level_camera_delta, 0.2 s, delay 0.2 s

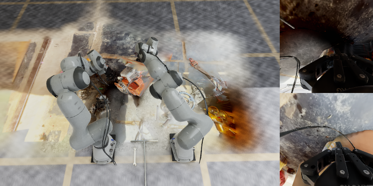R -20 1173 881, -38 91 -16, 79 22 -58, 0. L -228 1154 728, 47 86 -20, 63 -16 76, 0. Camera 1232, -1 89 46, 100 1 0

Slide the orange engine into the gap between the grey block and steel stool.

R495497489497498500500 L509498491498499499500
